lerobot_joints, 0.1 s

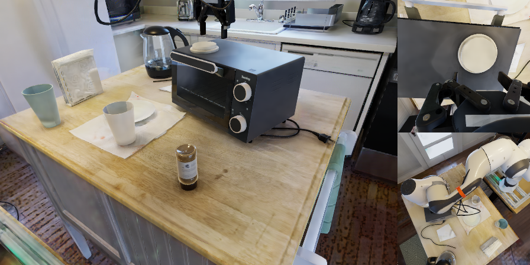R joints -11 39 -3 -68 1 107 2, 724 -162 237, 0 1 -100, 25 97 1, 88. Camera 14 -558 405, 70 46 -54, 53 -85 -4
{"j1.pos": -10.6, "j2.pos": 38.7, "j3.pos": -2.7, "j4.pos": -68.1, "j5.pos": 1.2, "j6.pos": 106.9, "j7.pos": 2.1, "grip.pos": 100}

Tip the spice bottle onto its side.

{"j1.pos": -11.4, "j2.pos": 31.4, "j3.pos": -2.3, "j4.pos": -74.1, "j5.pos": -0.1, "j6.pos": 100.6, "j7.pos": -6.4, "grip.pos": 82}
